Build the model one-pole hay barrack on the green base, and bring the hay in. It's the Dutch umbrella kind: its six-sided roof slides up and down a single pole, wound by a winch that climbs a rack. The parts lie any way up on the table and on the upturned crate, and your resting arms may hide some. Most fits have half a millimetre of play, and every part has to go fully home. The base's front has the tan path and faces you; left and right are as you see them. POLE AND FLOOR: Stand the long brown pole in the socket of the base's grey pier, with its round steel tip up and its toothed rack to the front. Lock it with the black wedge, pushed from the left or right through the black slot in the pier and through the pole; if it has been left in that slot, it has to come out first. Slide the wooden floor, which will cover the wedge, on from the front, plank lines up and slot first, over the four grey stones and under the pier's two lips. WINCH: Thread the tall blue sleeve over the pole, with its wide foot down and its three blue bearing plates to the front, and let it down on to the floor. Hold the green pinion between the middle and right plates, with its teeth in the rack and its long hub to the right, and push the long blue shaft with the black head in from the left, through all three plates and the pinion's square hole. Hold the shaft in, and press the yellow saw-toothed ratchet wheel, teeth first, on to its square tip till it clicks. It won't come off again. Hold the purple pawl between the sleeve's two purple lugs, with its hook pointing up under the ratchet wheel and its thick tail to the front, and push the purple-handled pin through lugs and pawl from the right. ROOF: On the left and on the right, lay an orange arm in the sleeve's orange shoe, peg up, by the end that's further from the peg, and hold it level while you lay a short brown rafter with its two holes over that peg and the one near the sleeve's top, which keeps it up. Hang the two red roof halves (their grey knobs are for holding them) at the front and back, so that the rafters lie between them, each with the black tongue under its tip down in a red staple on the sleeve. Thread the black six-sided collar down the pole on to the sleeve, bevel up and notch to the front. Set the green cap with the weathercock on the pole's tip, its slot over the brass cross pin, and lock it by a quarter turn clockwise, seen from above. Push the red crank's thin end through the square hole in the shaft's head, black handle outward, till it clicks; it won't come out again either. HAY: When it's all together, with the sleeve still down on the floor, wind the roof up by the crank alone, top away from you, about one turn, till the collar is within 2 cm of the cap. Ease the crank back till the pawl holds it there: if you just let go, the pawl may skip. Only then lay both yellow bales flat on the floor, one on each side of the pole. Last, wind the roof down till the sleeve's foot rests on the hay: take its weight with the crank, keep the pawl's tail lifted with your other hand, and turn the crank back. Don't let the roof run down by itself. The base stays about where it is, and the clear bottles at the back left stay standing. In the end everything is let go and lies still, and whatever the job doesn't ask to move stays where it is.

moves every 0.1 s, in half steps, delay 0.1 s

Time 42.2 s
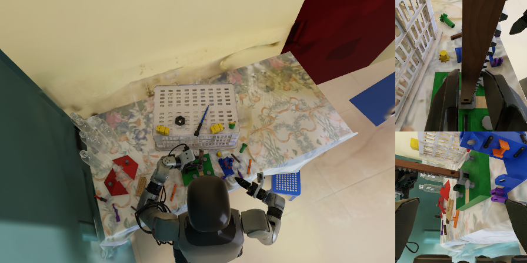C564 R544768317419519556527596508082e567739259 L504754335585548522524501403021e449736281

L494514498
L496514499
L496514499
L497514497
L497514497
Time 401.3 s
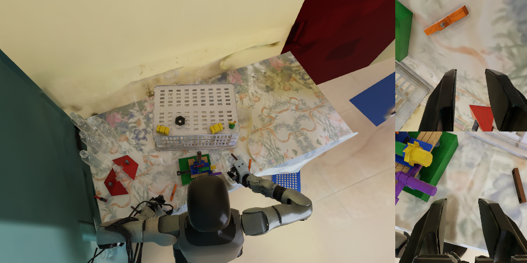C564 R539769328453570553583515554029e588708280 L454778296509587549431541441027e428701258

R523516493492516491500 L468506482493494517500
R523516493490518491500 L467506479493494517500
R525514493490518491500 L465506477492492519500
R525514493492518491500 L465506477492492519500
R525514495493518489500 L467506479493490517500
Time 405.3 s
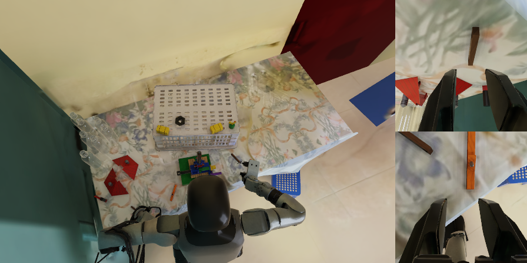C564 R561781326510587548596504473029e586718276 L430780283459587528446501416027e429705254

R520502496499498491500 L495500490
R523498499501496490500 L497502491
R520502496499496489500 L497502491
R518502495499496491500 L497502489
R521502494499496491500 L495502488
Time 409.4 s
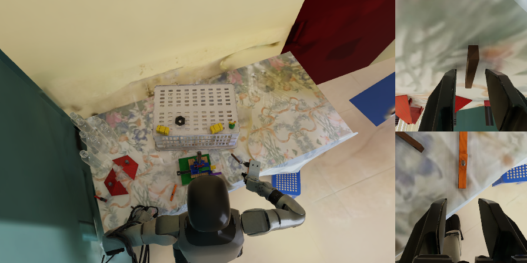C564 R564781326512587547597501474029e586718275 L425791285458587527444499417027e430713253

hold
L499500497499502502473
L499500497499502502473
L499500497499500502487
L499502496498500499495
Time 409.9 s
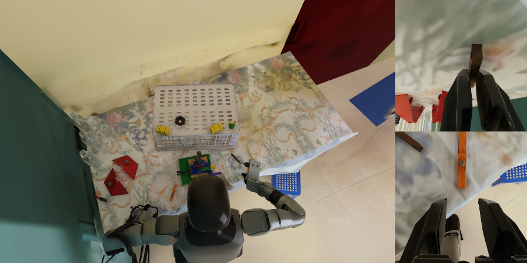C564 R564781326513587547597500474029e586718275 L425791285458586528444499417006e430713253

L499502497498500499495
L501502496498500499495
hold
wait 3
R501506504e497504501
R505520516502502501500e491514508
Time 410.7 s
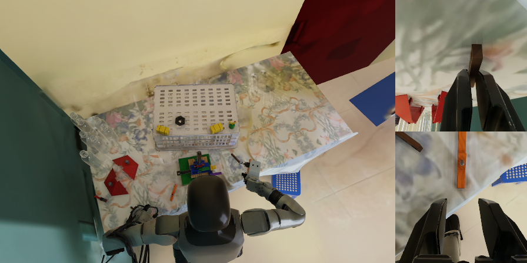C564 R564781326513587547596500473029e585719275 L425791285458586527444499417007e430713253

R508536528502504501500e483524514
R509548532e477530520
R509548526e477528520
R507538517e483520514
R504520508e491510508
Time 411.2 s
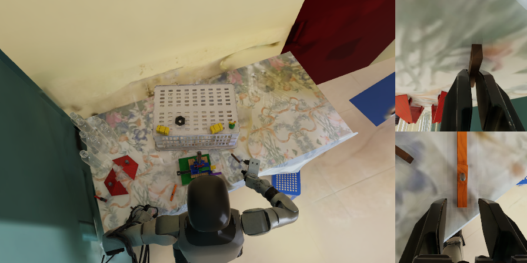C564 R566790332514587548596501471029e582724278 L425791285458586527444499417007e430713253

R501506503
R498504499
R496504499
R497504497
R497504497
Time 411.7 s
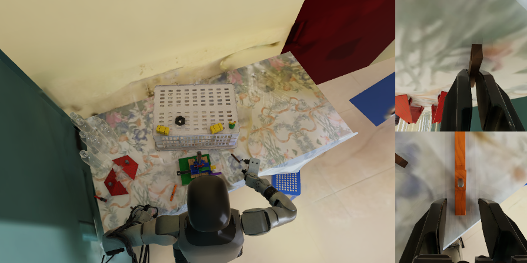C564 R566790332514587548596500471029e581724278 L425791285458586527444499417007e430713253

R497504497
R497504497
R497504497
R497504497
R497504495
R497504495
R497502495
R497502495
R497504495499500502471
R497504495499500502471
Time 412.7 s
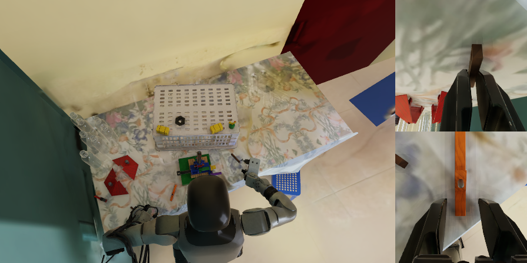C564 R566790333514586548596500471016e581724279 L425791285458586527444499417007e430713253

R495502496499500502485
R495502496497498501492
R495502494497498501492
R495504494497500501492
R495502496
R497502497
R495502496
R495502496
R497502497
R495502496
R495502496
R497502497
R495502496
R495502496
R497502497
R495502496
R495502496
R497490497 L499488502
R495478496 L499476502
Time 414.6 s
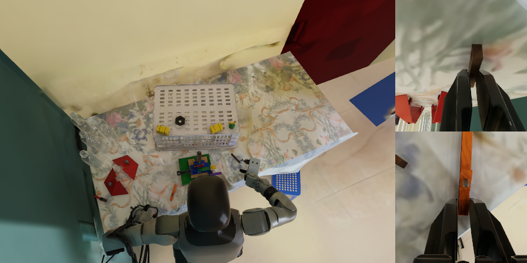C564 R566790332514587548596500472009e582724278 L425791284458587527444498417007e430711253

R494468500501498503492 L499468502
R496464505 L497466510
R493470508503494505492 L498470520505494497495
R488478511502488507492 L499474529504492493495
R486482512503484509492e503496497 L498476533503490490495
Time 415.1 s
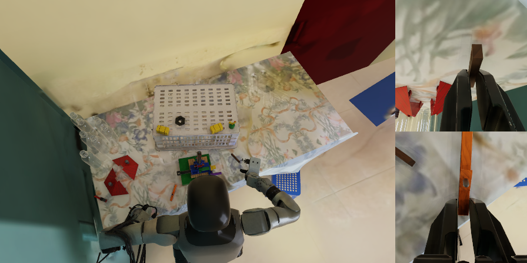C564 R566786331511587547597500476009e584721278 L424785284459588524446497416007e429706255

R485480516503484509492e503498497 L498478535504490489495
R491480516505488506492 L499484529505492491495
R489480515505484506492 L511486526502490486495
R486478519506478506492 L521488527502490482495
R481476519508474509492 L526486531501488477495
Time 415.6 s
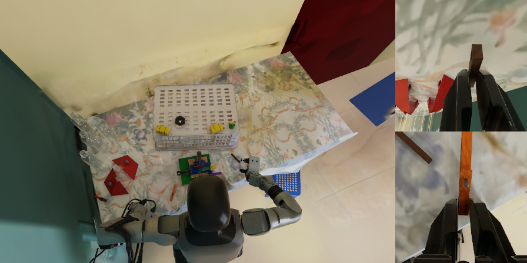C564 R563784333500588548599507488009e584720278 L426782288466592520452501412007e428701258

R485482516506480506492 L520490525501490484495
R484484510505482506492 L523490520501492484495
R482484509505480506492 L528492517500492481495
R482480511505476506492 L533492516500492479495
R480482511505476506492 L530492518502492482495
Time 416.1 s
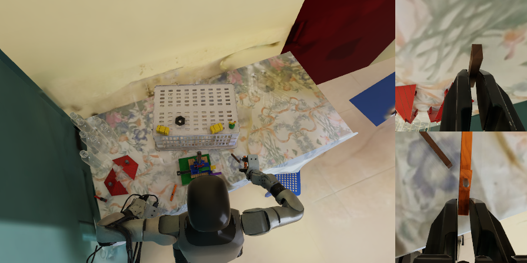C564 R559781334487586549599512504009e585717279 L432781290479597514460505409007e428699260

R482482509503478505492 L531492516502494482495
R483482507503478503492 L531492516502494482495
R482482509505478504492 L533492514502494482495
R483482507505478504492 L533492514502494482495
R487484509503484503492 L522494515502496488495
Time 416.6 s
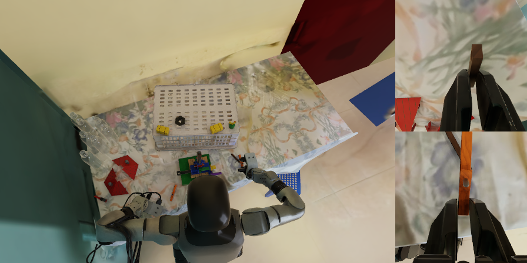C564 R555779334476585546596516521009e586715281 L439781290493599510466507406007e428698261

R489484509504484501492 L521494515502496486495
R485484508506482502492 L525492514503494484495
R485482508506480502492 L527492513503492484495
R482482509506478502492 L529492513503492482495
R487484509506484502492 L523494513504496487495
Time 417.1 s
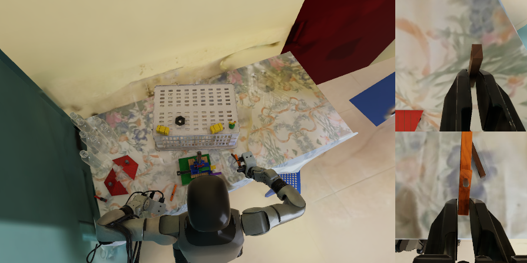C564 R551777335468584543592518535009e586714282 L445780290505600509472510405007e428697261

R489484509506484502492 L524492512502496486495
R487482509506482502492 L523492513502492486495
R482480511506478502492 L529490513503492482495
R482482509506478500492 L529490515503492482495
R491486508506486500492 L519492514504494489495
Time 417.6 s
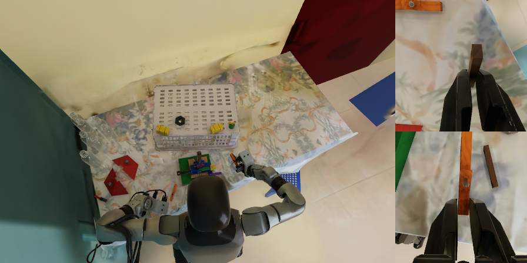C564 R548775335460583540586518548009e585713284 L452779290518598508477512403007e428697261

R491486510506486500492 L517494514504492489495
R486482512508480502492 L522492515505492485495
R481480513510476501492 L529490513504490480495
R483482514508478500492 L529490513504490480495
R481480515510478501492 L531490514504490480495
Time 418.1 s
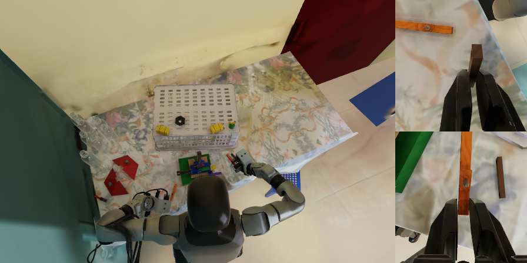C564 R545773335454582535578517561009e585712286 L458778290530595509485514402007e428698261

R481478515510476501492 L531488516504490480495
R477480514510476501492 L531488516505488478495
R479480514510478501492 L525488514503490482495
R479480514510478501492 L524488516504488480495
R478480516513476500492 L526486518505488478495
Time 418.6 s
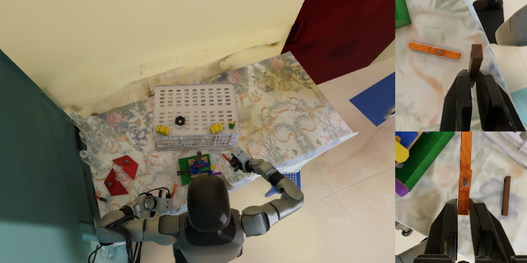C564 R541771337449580530566514574009e584711288 L465776291543589512494516401007e428699260

R476478518513474500492 L528486519505486476495
R481482515510480501492 L522488517505490483495
R479480514510478501492 L521488519507488483495
R476480516513474500492 L523486520506486481495
R474476517513470500492 L525484520507482477495
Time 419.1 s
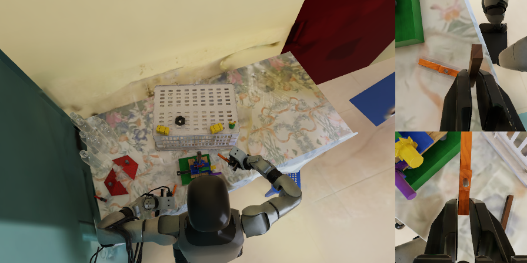C564 R537768338444579525551510585009e582711291 L472774292556581517506517402007e428701259

R481482513511480499492 L515488519505488485495
R481482513511480499492 L514488521507488485495
R477480514511474499492 L520486525508484481495
R474478517513472500492 L522484524507482479495
R476480516511470497492 L521484525507480477495
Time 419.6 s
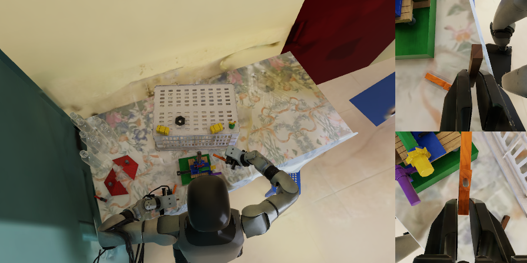C564 R533766340441579518535504594009e580710295 L477772295565571526520517403007e428705257

R475480513512466495492 L521484527508480475495
R477482512512470495492 L518486524507482479495
R480484511510472495492 L516486524505480478495
R481484509510470495492 L518486524505478476495
R482484509509474497492 L514488523504480480495
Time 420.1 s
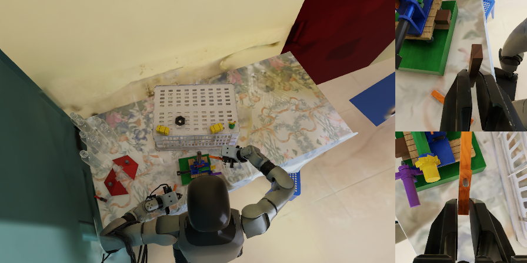C564 R529764340442581508512499599009e577710298 L482769300573557539537516408007e429710254

R487486509508476496492 L512490523504480480495
R485486508508476496492 L515488526505476476495
R487486509508482496492 L512490521504480480495
R491488508506484495492 L512492521504480480495
R489488507506482495492 L514492523503476478495
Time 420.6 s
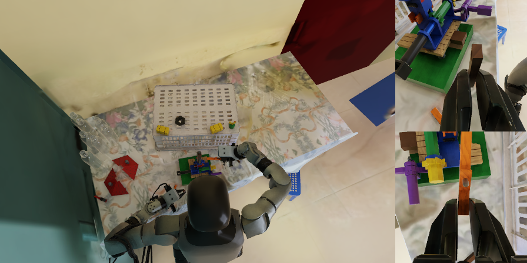C564 R527764340445584501497497600009e574709301 L486767304574544551552510415007e432717251

R489486509505484497492 L512492523502480480495
R491488508505486497492 L510492522502480482495
R491488508505486497492 L514494523502478480495
R491486508504488499492 L514492523504480480495
R491486508504490499492 L514494523502482482495
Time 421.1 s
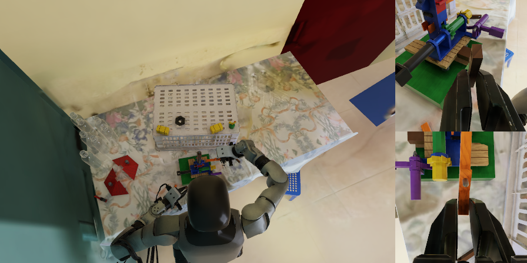C564 R527764340449586496486497599009e572709303 L490766308571531563566500425007e436724248

R492488506504488499492 L518494524502480480495
R491488508504488499492 L518494522500480479495
R493488508504490499492 L517496520500482481495
R493486508505490497492 L517494520501484484495
R491486508505490497492 L519494520501486484495
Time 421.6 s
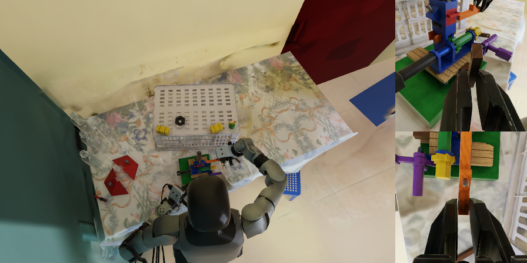C564 R527764340452587492479498598009e571709304 L494765312566520573575489435007e441731247

R491488508503490499492 L516496517500486485495
R491488508504494501492 L509498511500492492495
R493488508 L510496509500494494495
R493486508 L511494512500494492495
R493486508 L515494513499492489495
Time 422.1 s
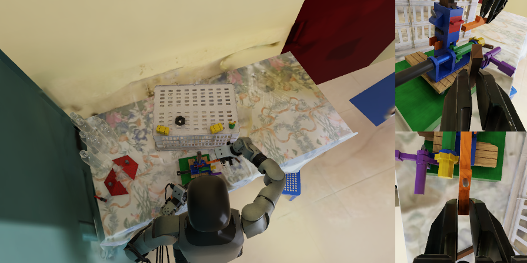C564 R527764339454588490476498597009e570709305 L497764314562515577579482441007e445735246

R493486508 L514496510499492491495
R493486508 L512496510500494494495
R493486508 L510498509500494494495
R493486508 L510498507500496494495
R493486510 L510496507500496494495
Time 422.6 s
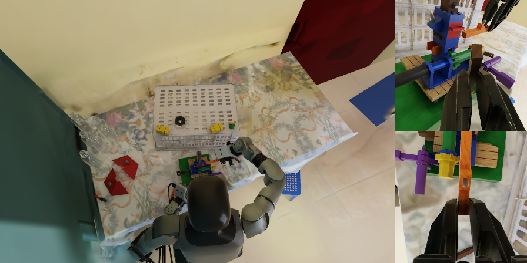C564 R527764339454588490475498597009e570709305 L499764316559512580580477445007e448737246

R493488508 L508494507501496496495
R493490508 L508494507501496496494
R493490508 L510494507501496496495
R494490506 L512494508502498494495
R494490506 L512496508502498494495
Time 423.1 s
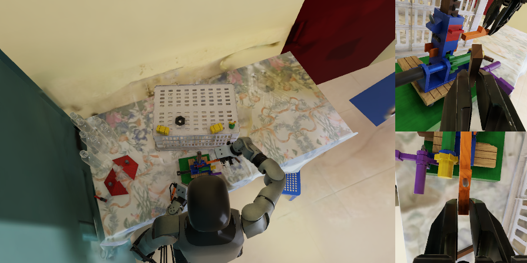C564 R527764339454588490475498597009e570709305 L501763317556510582581473448007e450739246

R494490506 L511496505499498496495
R494490506 L511494505500498494495
R494490506 L513492506500496494495
R494490506 L512492508502496494495
R494490506 L507496504
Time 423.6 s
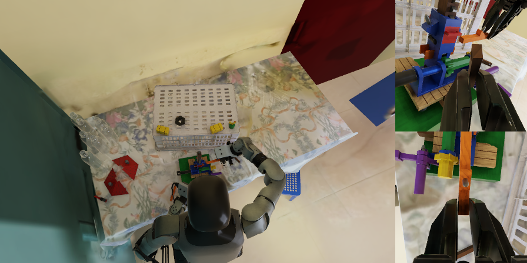C564 R527764340454588490475498597009e570708305 L503763318554509583581469450007e452740247

R494490506 L503496503
R496492505 L504494501
R497496503 L504494501
R497496501 L504494501
R499496502 L504494501
L504494501
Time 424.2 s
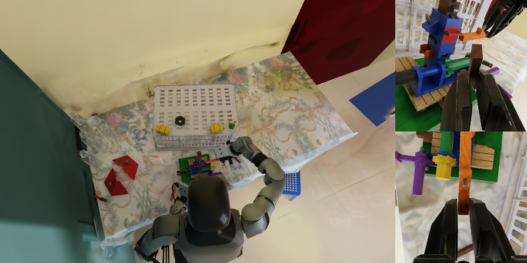C564 R526763340453588491474497597009e570708305 L503763319554509584581469451007e452741247

L504494501
R499498504 L504494501
R499498504 L504496501
hold
hold
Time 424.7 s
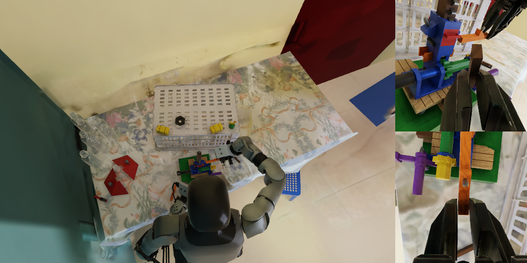C564 R526763340453588491475497597009e570708305 L503762319554508584581470450007e452741247

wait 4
R497504497497504501492e500502500
R490512493495512503492e501508498
R488518490493516502492e501510498
R490514491493510502492e501508498
R495506494496506501492
R499504496
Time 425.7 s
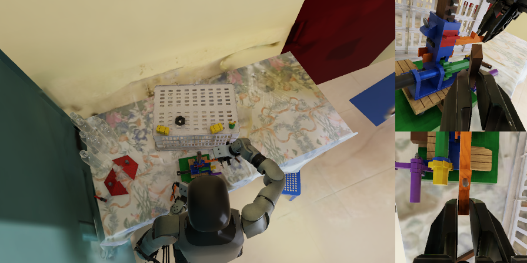C564 R524764340452587493481498598009e569709305 L503762319554508584581470450007e452741247

R499504496
R499504496
R500502494
R500502494
R500502494
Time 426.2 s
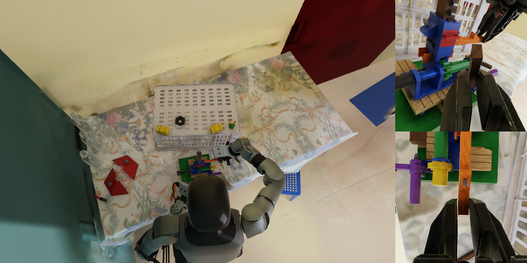C564 R524764340452587493481498598010e569709305 L503762319554508584581470450007e452741247

R503504497
R501504496
R503504497
R501504496
R501504496
R501504496
R501504496
R501504496
R501502496
R501502496
R501502496
R501504496e503502499
R501504496e503502499
R499502496e503502499
Re503500499
hold
